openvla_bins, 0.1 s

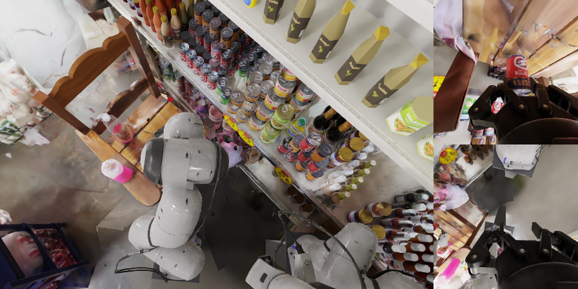R 139 411 792, -9 31 95, 13 95 -30, 72. L -201 -79 1300, 12 -37 92, -98 -18 6, 56. Camera 1335, 0 -30 -95

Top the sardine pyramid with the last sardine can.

128 128 128 128 128 128 205 128 128 128 128 128 128 45
